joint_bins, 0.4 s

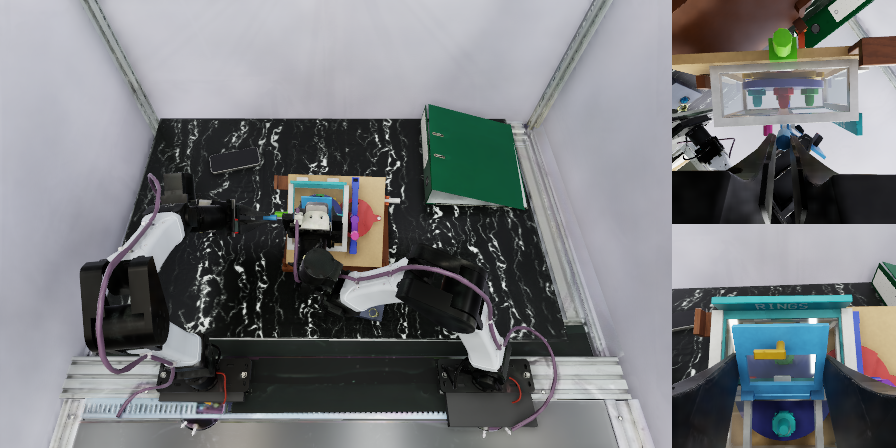R joints 68 117 61 71 71 -14, 317 60 199, 99 -5 9, -5 -100 0, 66. L joints 6 85 49 -25 50 -80, 318 186 163, 40 -73 -56, 80 -3 60, 12. Camera -178 10 968, 51 1 -86, 0 -100 -1

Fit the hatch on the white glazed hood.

127 128 128 128 128 128 71 128 128 128 128 128 128 0
